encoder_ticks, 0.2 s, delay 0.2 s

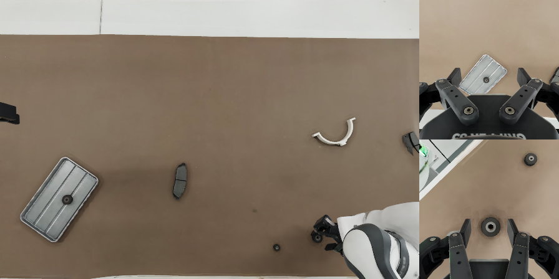R joints -24 -22 25 -163 31 119 -156, 259 -341 32, -31 30 -90, 71 70 -2, 55. L joints 3 -1 -2 -98 -1 98 -1, 561 456 321, 1 0 -100, 11 -99 0, 88. Camera 445 10 887, 14 -1 -99, 0 -100 1
1775,1799,2330,194,2396,3406,272,55,2081,2041,2029,937,2041,3166,2031,88

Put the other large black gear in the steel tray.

1805,1847,2296,197,2388,3444,274,56,2081,2041,2029,937,2041,3166,2031,88
